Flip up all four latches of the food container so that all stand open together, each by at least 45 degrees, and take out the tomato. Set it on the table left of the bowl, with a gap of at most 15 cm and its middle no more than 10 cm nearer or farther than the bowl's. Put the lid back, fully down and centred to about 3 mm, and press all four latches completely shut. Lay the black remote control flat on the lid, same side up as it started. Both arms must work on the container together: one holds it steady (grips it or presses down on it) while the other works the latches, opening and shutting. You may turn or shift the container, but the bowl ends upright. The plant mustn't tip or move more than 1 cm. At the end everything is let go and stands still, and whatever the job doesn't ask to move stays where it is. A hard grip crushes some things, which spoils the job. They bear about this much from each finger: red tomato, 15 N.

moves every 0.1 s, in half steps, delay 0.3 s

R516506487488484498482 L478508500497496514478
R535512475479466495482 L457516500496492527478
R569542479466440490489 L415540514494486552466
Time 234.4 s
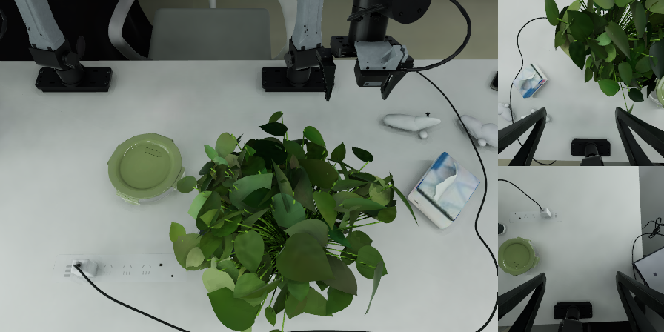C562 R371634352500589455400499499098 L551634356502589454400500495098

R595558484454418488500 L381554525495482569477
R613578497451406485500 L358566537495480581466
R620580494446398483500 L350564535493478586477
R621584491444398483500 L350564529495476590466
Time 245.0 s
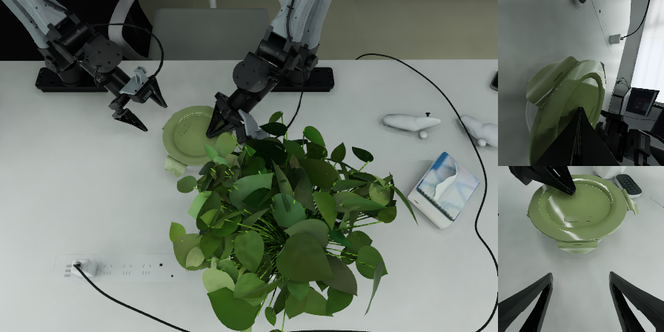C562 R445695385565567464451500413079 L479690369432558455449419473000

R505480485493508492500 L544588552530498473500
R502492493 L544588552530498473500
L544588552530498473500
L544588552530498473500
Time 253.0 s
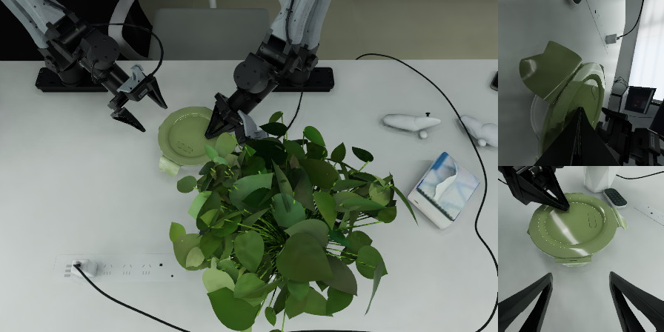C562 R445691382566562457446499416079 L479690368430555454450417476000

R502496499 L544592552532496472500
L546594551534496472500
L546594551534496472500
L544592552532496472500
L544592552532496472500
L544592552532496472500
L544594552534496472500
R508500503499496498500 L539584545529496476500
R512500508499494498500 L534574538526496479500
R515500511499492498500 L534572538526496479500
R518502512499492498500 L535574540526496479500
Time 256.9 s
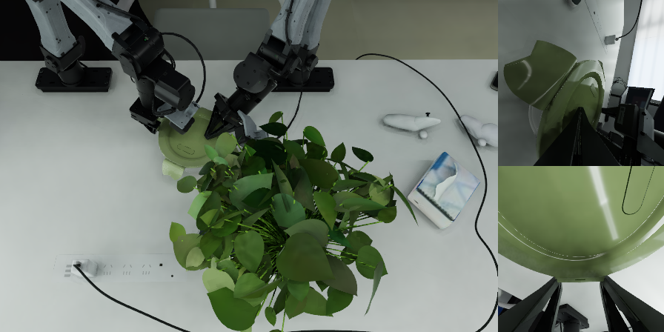C562 R448693378492600501460498408053 L478690368430554453451416477000

R478510427511378513490 L499478496
R487512430512374515490 L498484494
R499512438512376515490 L494478491494502502500
R506514444513380516490 L491474488493502505500
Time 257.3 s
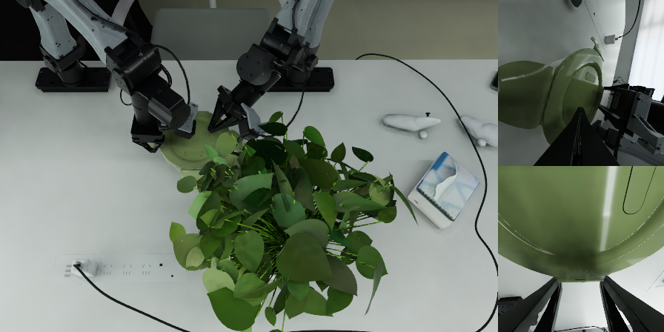C562 R447691364491599494507494400053 L481687371432556454449418475000

R511516457514388518490 L491474488493502505500
R513516467515396518490 L493480492493502505500
R510518481515418516490 L497488497
R507520491515436516490 L497492499
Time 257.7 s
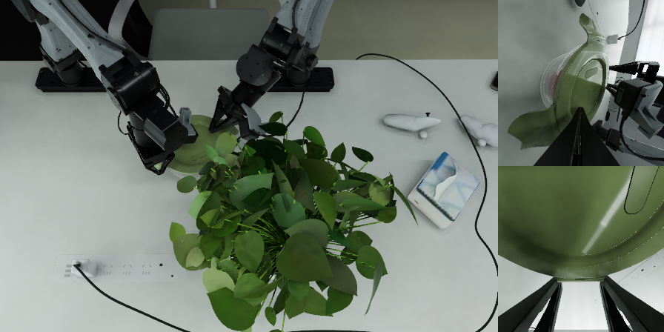C562 R450691349495599487557492418053 L481687371432557454449418474000

R492520507515458518527 L492492490493500505500
R480518521517474517527 L485496484490500508500
R466512528520484518520 L487524488497500503500
R458510529523488519500 L490552497504500499500
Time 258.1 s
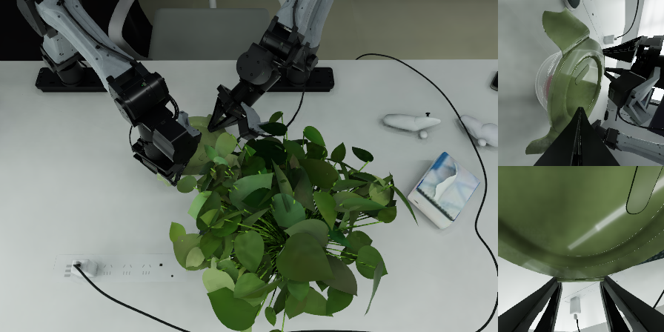C562 R457690341499598483583491445056 L480685370431556454449417476000

R462490517520492514500 L507572517513498490500
R465474505520496507500 L521580531519498484500
R471480518522526480500 L527570535521496483500
R474494538526554457500 L533578541526496479500
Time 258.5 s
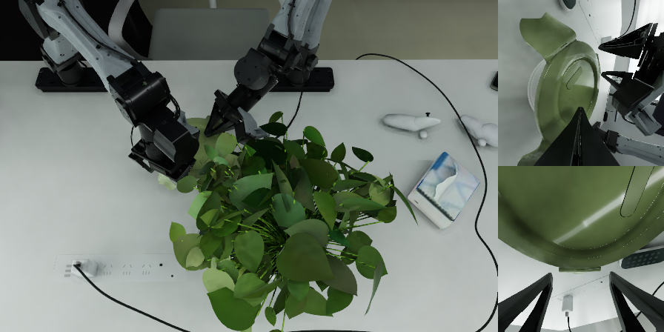C562 R457688341498599483587493452079 L479688368431555453450417477000

R459504572534576439500 L533578541526496479500
R460482580531588426500 L533576541526496479500
R470470578528596418500 L531576541526496479500
R482472574527598414500 L533576541526496479500
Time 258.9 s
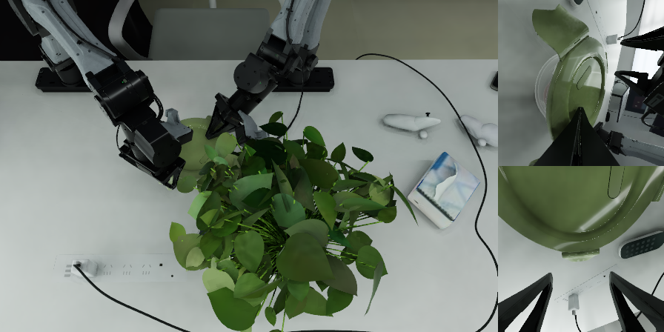C562 R453685341507599487578486439079 L479690368431556454449417476000

R495486571528600414500 L533576541526496479500
R501494568528602414500 L531576541526496479500
R513498566530604411500 L531574540526496479500
R520496563526606408500 L531574540526496479500
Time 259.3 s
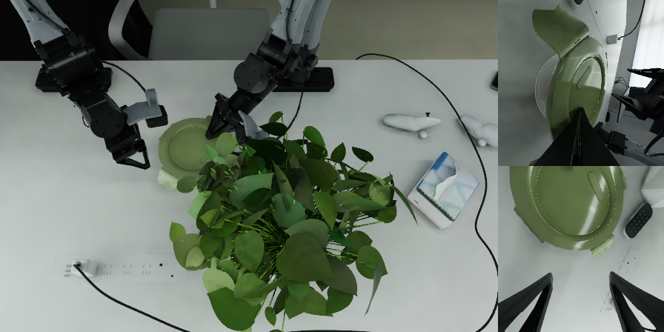C562 R444682353537592485534472410079 L479690368431555454450417476000

R530506572526596413500 L532574539526496479500
R532514576525590417500 L533574541526498479500
R522526567521562444500 L533574541526498479500
R509534557517538467500 L533574541526498479500
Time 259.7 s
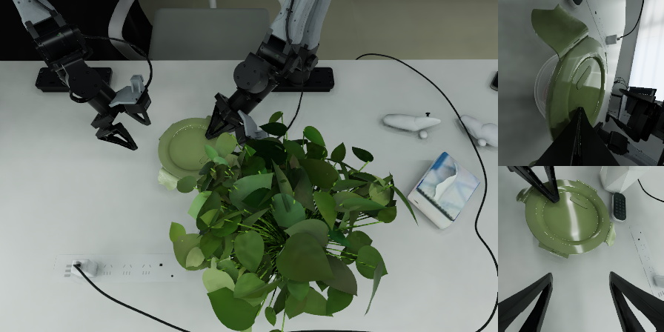C562 R442684367559575469476479405079 L479690368431555453450417476000

R502520523509524484500 L533574541526498479500
R495514504505516491500 L533574541526498479500
R492508497502512495500 L533574541526498479500
R490512497502508499500 L533574541526498479500
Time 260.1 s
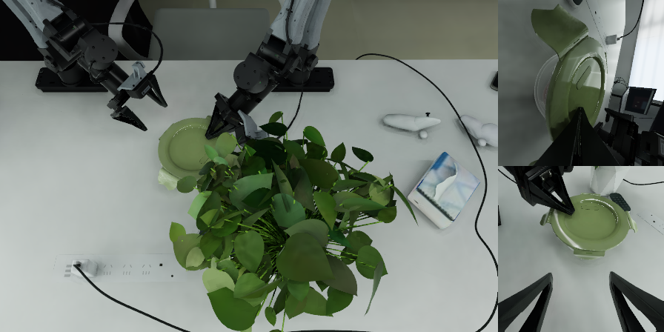C562 R447688381567563460451497413079 L479690368431555453450417476000

R490516502 L533574541526498479500
R489518504 L533574541526498479500
R491516506 L533574541526498479500
R495510504 L533574541526498479500
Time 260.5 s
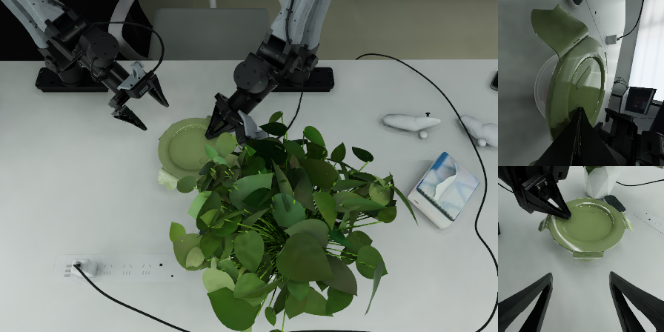C562 R447688381567560457446499416079 L479690368431555453450417476000

R499504503 L533574541526498479500
L533574541526498479500
L533574541526498479500
R511500485499496496500 L534578543528498478500
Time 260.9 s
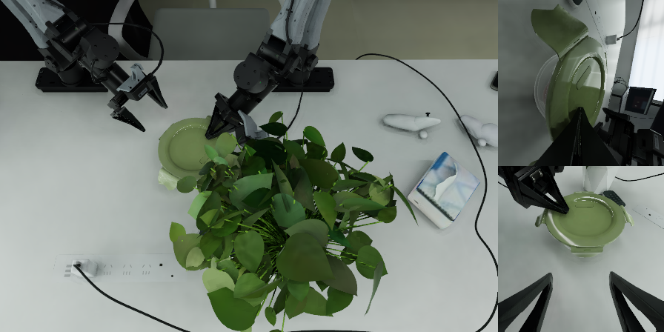C562 R446690381566561456445499416079 L479690368431555453450417476000

R525496471498494494500 L537582546530496478500
R527500466499496496500 L536580544530496478500
R528496463 L536580544530496478500
R536482466493496492500 L536580544529496476500
R541480469492496490500 L536580544530496478500
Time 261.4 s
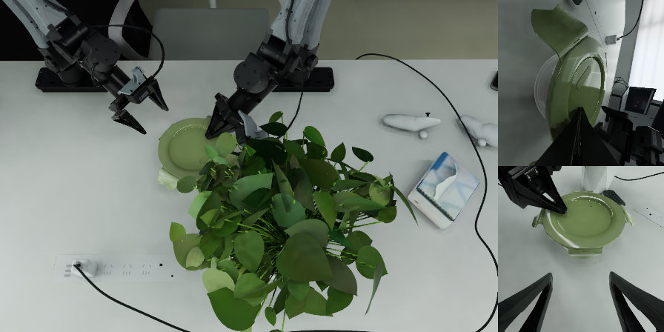C562 R446692379565562457445500416079 L479690368431555453450417477000

R547490471495496493500 L536580544530496478500
R550496470496496495500 L536580544530496478500
R543496472497496497494 L536580544529496476500
R532496479497498497494 L536580544530496478500
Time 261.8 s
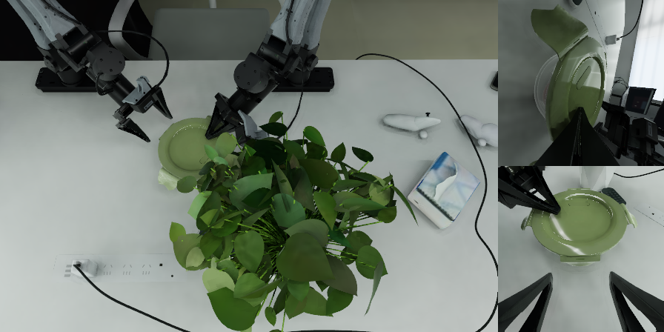C562 R449694376565562456445500417079 L479690368431555453450417477000

R523492487 L537582546530496478500
R518492491 L536580544530496478500
R515492494499496498466 L536580544529496476500
R513492495499496498466 L536580544531496475500
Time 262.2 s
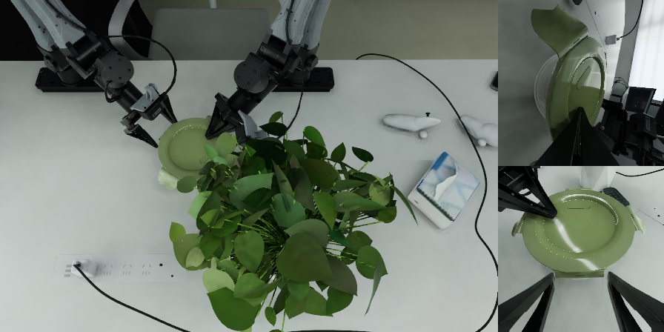C562 R453696373565562457445500417074 L479690368431555453450417477000

R503504501503496503481 L536580544529496476500
R494516507506496510487 L536580544532498477500
R476526516518498529487 L536580544532496477500
R460536529531498546487 L537580546530498478500
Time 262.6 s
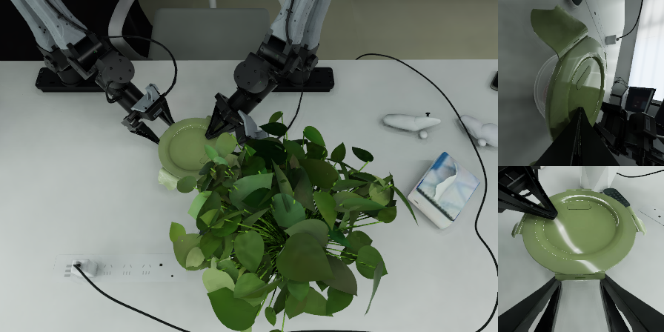C562 R454696373565562456445500417053 L479690368431555453450417477000

R451534534542498563490 L535582546532498477500
R444530539547498572490 L535580546532498477500
R441524542553498580490 L535580546531498475500
R440516543554498584490 L536580544531496475500
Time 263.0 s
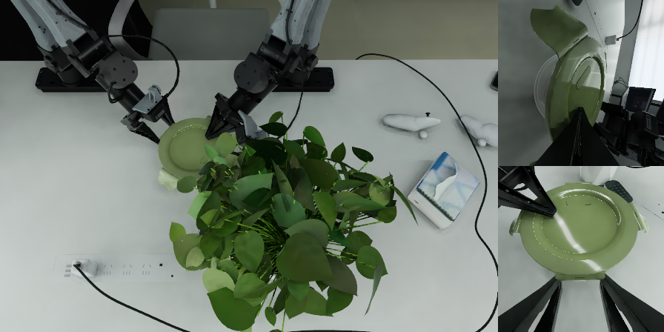C562 R453695373560570460445500416053 L479690368431555453450417477000

R441508542554498584490 L536580544529496476500
R443500540554498582490 L536580544529496476500
R450494537551498576490 L536580544531496475500
R457490532547498572490 L536580544531496475500
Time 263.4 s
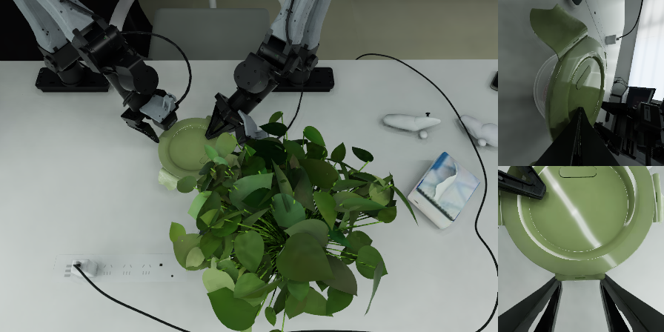C562 R452695374534591477445500416053 L479690368431555453450417477000

R477492518536498554490 L537580546532496477500
R498494505527498541490 L536580544530496478500
R500496504518498525490 L537580546529498476500
R501498504510498513490 L537580546531498475500
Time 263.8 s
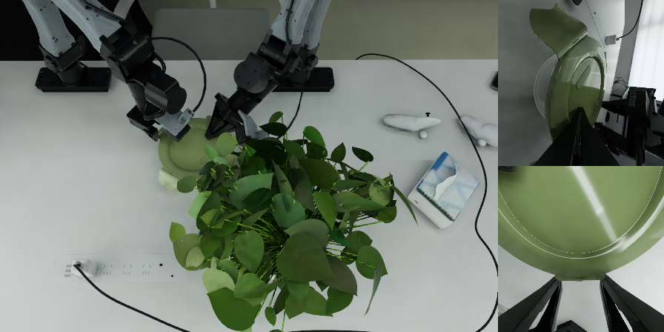C562 R450693374503600498446500416053 L479690368431555453450417477000

R501500504504498505490 L535580546532498477500
L535580546532498477500
L535580546532498477500
L535580546532498477500
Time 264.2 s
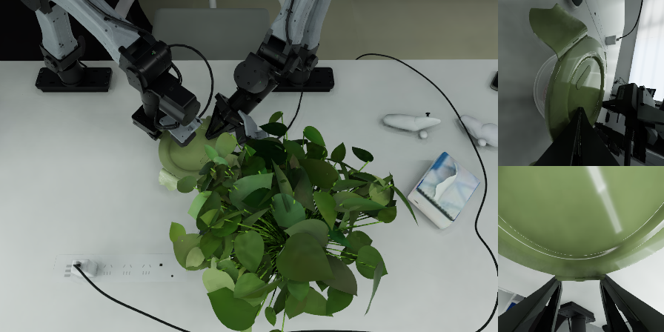C562 R450693374490599506446500416053 L479690368431555453450417477000

L535580546532498477500
L535580546532498477500
L535580546532498477500
L537580546532498477500
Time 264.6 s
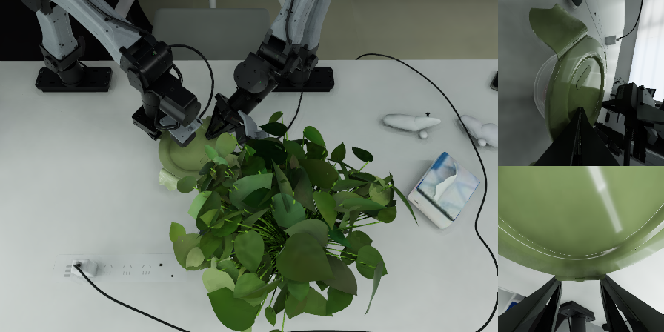C562 R450693374489599507446500416053 L479690368431555453450417477000

L535580546532498477500
R487500501500500506490 L527564537525498482500
R471500498501500513490 L517548528518500486500
R474500499500500511490 L507520517510500494500
R478500498499500509490 L495492504501502502500
R478500498499500509490 L517496528511504496500
R478500498499500509490 L538504554521506488500
R474492499500500511490 L565478561519502488500
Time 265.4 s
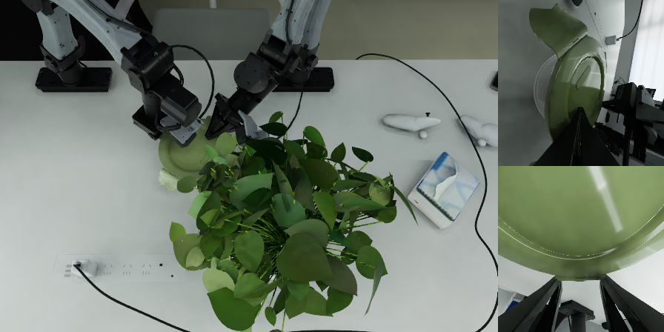C562 R450693374488599507446500416053 L479690368431555453450417477000

R471486503501500513490 L581458554514498492500
R472474505503502512490 L576438528502492499500
R475466508504502509490 L559428507493492505500
R482458509505502507490 L530456505
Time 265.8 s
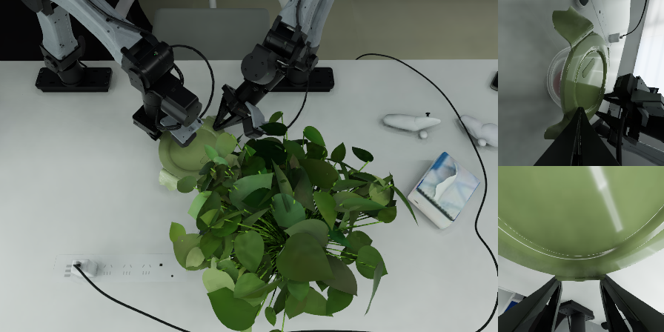C562 R450692374488599506446499416053 L485687374432558454448419473000

R485452510506502504490 L511478506
R475444491504510500490 L498494512502506499500
R463438472506520498490 L494490507
R432444443506534498490 L494498500505510485500
